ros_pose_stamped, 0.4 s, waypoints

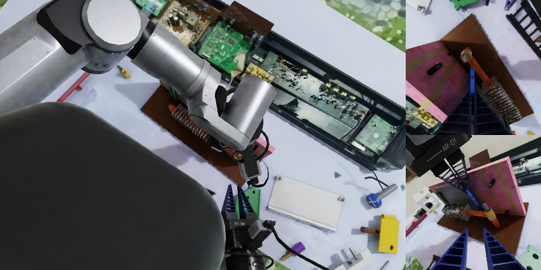R 207 -128 117, 78 59 -20, 45 -76 -47, 25. L 305 -54 133, -2 -4 -100, -77 63 -1, 6. Camera 145 -71 989, 15 10 -98, 54 -84 0
right_pose: {position: {x: 0.2075, y: -0.1275, z: 0.1175}, orientation: {x: -0.773, y: -0.057, z: -0.531, w: 0.343}}
right_gripper: {position: 0.0248}
left_pose: {position: {x: 0.3054, y: -0.0540, z: 0.1329}, orientation: {x: 0.428, y: -0.904, z: 0.012, w: 0.016}}
left_gripper: {position: 0.0059}

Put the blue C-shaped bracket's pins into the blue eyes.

right_pose: {position: {x: 0.2075, y: -0.1277, z: 0.1174}, orientation: {x: -0.772, y: -0.056, z: -0.532, w: 0.343}}
right_gripper: {position: 0.0259}
left_pose: {position: {x: 0.3035, y: -0.0531, z: 0.1323}, orientation: {x: 0.428, y: -0.903, z: 0.013, w: 0.016}}
left_gripper: {position: 0.0000}
